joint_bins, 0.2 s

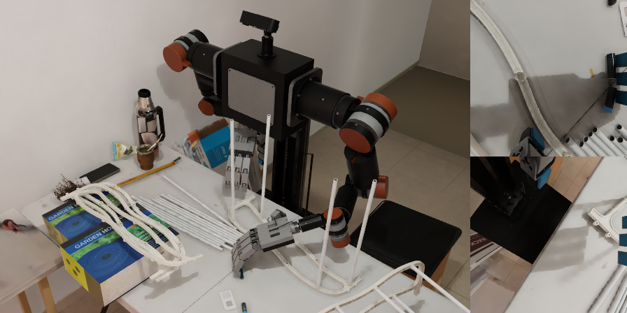R joints 80 -97 -16 88 -77 -79 -103, 43 -25 101, -23 -8 -97, -97 8 22, 142, tips -102 -34 149, -166 -203 125, -134 -219 125, -105 -236 124. L joints -65 -88 -112 110 -82 -62 -96, 339 303 42, -16 12 -98, 97 -17 -17, 141, tips -104 37 147, -154 200 130, -125 219 128, -94 234 127. Camera 1417 1106 1380, -62 -55 -56, -67 75 0

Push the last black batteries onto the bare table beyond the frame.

128 128 128 128 128 128 128 255 128 128 128 128 128 128 128 128 128 128 128 128 134 128 123 131 123 130 128 250 128 128 128 127 129 127 128 128 128 128 128 128
